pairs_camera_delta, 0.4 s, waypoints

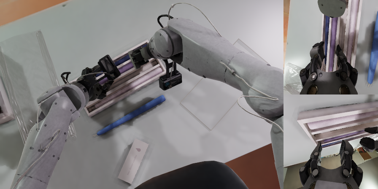R -1 -117 1290, -36 12 92, -84 40 -38, 61. L -112 -55 1276, 43 -38 82, 56 83 9, 36. Camera 1288, 0 -21 -98

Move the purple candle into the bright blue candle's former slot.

R: position x=+0 y=+2 z=+6 rotation rx=+0.1 ry=+0.2 rz=-0.3 grip=-1 | L: position x=+1 y=-1 z=+4 rotation rx=+0.1 ry=+0.0 rz=+0.1 grip=-1
